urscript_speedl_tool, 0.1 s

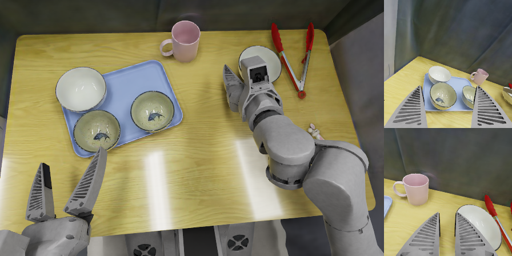R 154 543 335, -7 57 82, 96 -18 21, 35. L -198 460 67, -6 37 93, 93 -32 19, 119. Camera 640, 7 96 29, 100 -7 0

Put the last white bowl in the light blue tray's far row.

speedl(in_tool([0.004, 0.022, 0.013, 0.00, 0.00, 0.00]), a=5) # right
rq_move(179) # right
speedl(in_tool([0.000, 0.000, 0.000, 0.00, 0.00, 0.00]), a=5) # left
rq_move(2) # left
